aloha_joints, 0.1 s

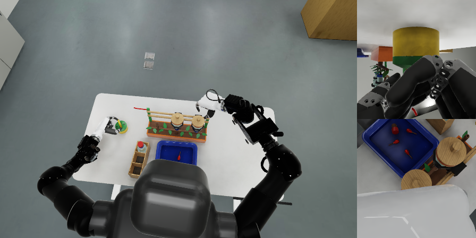R joints 89 -39 9 69 -97 30 23, 479 -122 270, -28 30 -91, 72 70 1, 36, tips -37 129 190, -36 186 197, -41 131 146, -61 134 136, -82 139 129. L joints -33 40 -20 -61 47 19 -11, 483 321 64, 44 -84 -31, 89 46 1, 46, tips 52 104 186, 55 185 196, 56 125 144, 76 130 135, 97 134 126. Camera -5 -34 1180, 44 2 -90, 8 -100 2
[-0.578, 0.701, -0.354, -1.058, 0.818, 0.325, -0.185, 0.48, 0.052, 0.104, 0.186, 0.055, 0.185, 0.196, 0.056, 0.125, 0.144, 0.076, 0.130, 0.135, 0.097, 0.134, 0.126, 1.562, -0.683, 0.153, 1.203, -1.698, 0.532, 0.406, 0.38, -0.037, 0.129, 0.190, -0.036, 0.186, 0.197, -0.041, 0.131, 0.146, -0.061, 0.134, 0.136, -0.082, 0.139, 0.129]

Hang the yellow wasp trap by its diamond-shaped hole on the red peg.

[-0.586, 0.692, -0.351, -1.055, 0.822, 0.328, -0.177, 0.48, 0.052, 0.104, 0.186, 0.055, 0.185, 0.196, 0.056, 0.125, 0.144, 0.076, 0.130, 0.135, 0.097, 0.134, 0.126, 1.562, -0.683, 0.153, 1.203, -1.698, 0.532, 0.406, 0.43, -0.037, 0.130, 0.190, -0.036, 0.186, 0.197, -0.041, 0.131, 0.146, -0.061, 0.134, 0.136, -0.082, 0.139, 0.129]
